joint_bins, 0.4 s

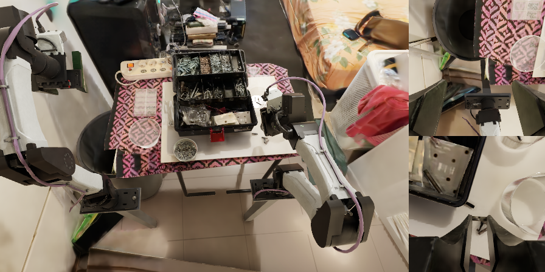R joints 2 43 28 -31 -11 -11, 220 -276 72, 67 22 -71, 31 -95 -1, 19. L joints 11 85 110 -88 5 10, 269 352 287, 46 -1 -89, -1 -100 1, 87. Camera -199 -20 836, 46 -3 -89, -7 -100 -1

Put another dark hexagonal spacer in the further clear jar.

120 192 169 137 123 115 0 128 128 128 128 128 128 255
